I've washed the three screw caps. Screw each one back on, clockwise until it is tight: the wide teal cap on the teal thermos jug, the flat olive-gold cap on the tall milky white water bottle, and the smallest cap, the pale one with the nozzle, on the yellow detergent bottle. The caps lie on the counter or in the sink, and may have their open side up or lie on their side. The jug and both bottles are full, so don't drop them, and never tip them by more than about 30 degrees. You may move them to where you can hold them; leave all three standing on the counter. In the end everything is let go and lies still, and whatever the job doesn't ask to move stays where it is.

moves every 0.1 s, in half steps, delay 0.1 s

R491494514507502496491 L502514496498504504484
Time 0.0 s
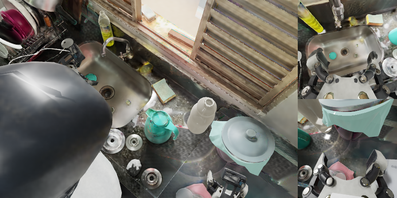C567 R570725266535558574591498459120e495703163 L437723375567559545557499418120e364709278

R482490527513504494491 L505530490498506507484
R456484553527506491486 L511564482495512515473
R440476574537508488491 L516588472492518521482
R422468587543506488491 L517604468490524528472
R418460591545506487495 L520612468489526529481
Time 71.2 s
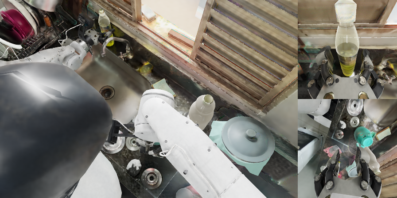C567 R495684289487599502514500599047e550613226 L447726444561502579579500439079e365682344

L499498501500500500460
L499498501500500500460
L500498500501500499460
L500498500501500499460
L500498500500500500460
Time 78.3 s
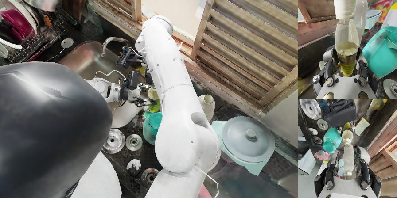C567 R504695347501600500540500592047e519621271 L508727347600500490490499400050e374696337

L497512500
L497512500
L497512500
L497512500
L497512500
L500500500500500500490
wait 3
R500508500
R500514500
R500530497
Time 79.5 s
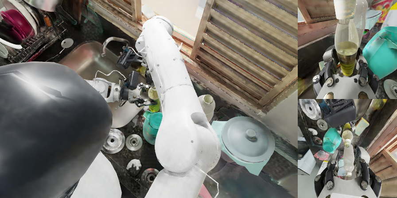C567 R504695347500600500541499591047e519622271 L508727347600500490490499400050e374696337

R500540497
R500544494
R499542496
R497530497
R497518497
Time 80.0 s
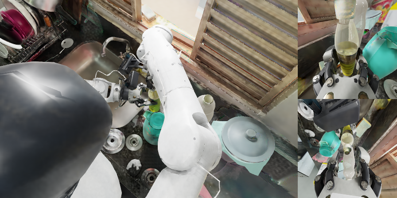C567 R505704347501600500541499591047e520625272 L508727347600500490490499400050e374696337

R499506499500500500460
R499504499500500500460
R499502499500500500465
R499502499500498500474
R499502499500498500474
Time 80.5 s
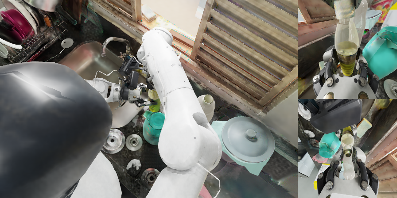C567 R505706347500600500541499591026e521625272 L508727347600500490490499400050e374696337

R499500499499498499474
hold
hold
hold
hold
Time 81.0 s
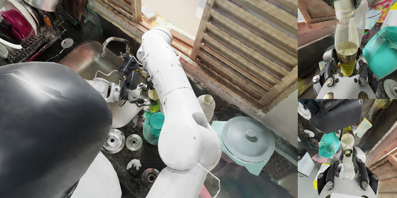C567 R505705347501600500541500591026e521625272 L508727347600500490490500400050e374696337

R497500500504504499490
R497502500507508496490
R499500499507516496490
R499500499507522496490
R500500497510528496490
R500500497510530496490
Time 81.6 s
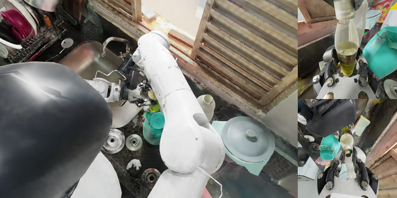C567 R505706347505600506553492585026e521623271 L508727347600500490490499400050e374696337

R500500497506534497490
R500500497500536500490
R499500499499536499490
R500502500499536499490
R500504500500534500490
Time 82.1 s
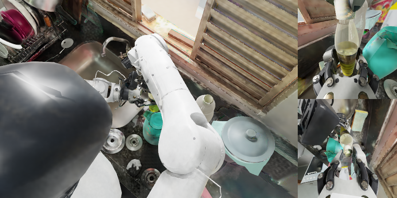C567 R505706347510599507578488561026e520621270 L508727347600500490490500400050e374696337

R500506500500536500490
R499506499500536500490
R499506499499536501490
R499504499499536501490
R500504497499536501490
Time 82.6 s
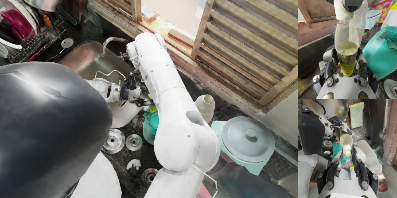C567 R505706347511599504593488535026e518622272 L508727347600500490490499400050e374696337

R500504497500536500490
R499504499500536500490
R499504499497536500490
R499504499499536501490
R499504499499536501490
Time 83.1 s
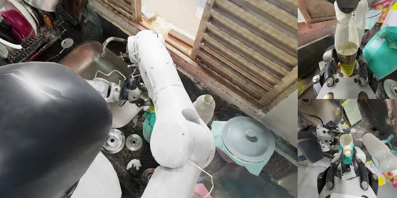C567 R505706346512599500599488503026e516624273 L508727347600500490490499400050e374696337

R499504499499536501490
R499506499500538500490
R499508499500538500490
R499508499499536501490
R499506499499536501490
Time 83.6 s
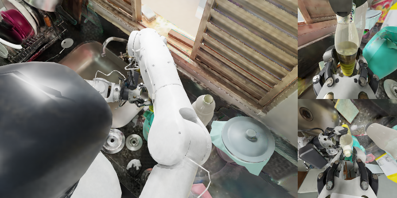C567 R505707346511599497595489470026e515625275 L508727347600500490490499400050e374696337

R499504499500536500490
R497504497500536500490
R497502497499536501490
R499504499499536501490
R497504500499522501490
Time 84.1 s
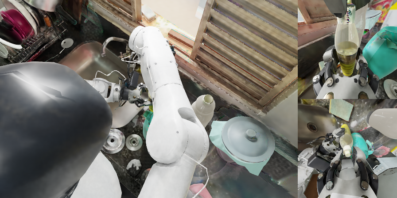C567 R504707346509599493580489441026e514627276 L508727347600500490490500400050e374696337

R497504500
R497504497
R497504497
R500500500
hold
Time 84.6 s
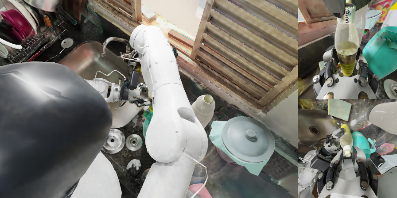C567 R504707346508599493576489436026e514628276 L508727347600500490490499400050e374696337

hold
hold
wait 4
R500500500501500499514
R500500500501500499509
R500500500500500500507
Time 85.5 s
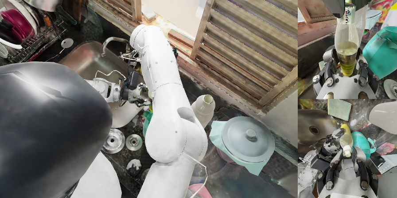C567 R504707346509599492576489436031e514628276 L508727347600500490490499400050e374696337

hold
hold
hold
R500500500500478503509
R499500499498458504509
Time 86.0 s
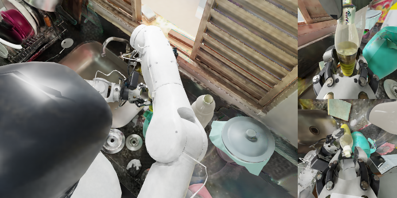C567 R504707346508599493578489438036e514628276 L508727347600500490490500400050e374696337

R501498499498440507506
R503496500500428508500
R503496500500424508500
R500496500498422507500
R500498500500422506500
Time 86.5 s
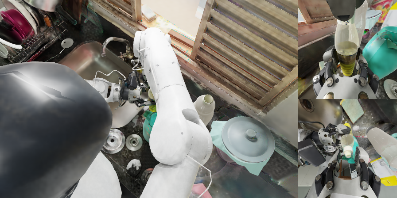C567 R505707347505600496600495503043e517627275 L508727347600500490490499400050e374696337

R500498500501422507500
R500498500503422506500
R500496500503424506500
R499496499503438506494
R501496501503452503494
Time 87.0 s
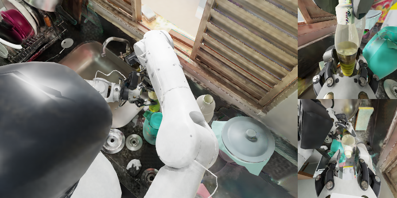C567 R504708347501600499578500562042e520626273 L508727347600500490490499400050e374696337

R501498501501476501460
R500498500501494501461
R501498501500500500474
R500498500500500500474
R500498500500500500474
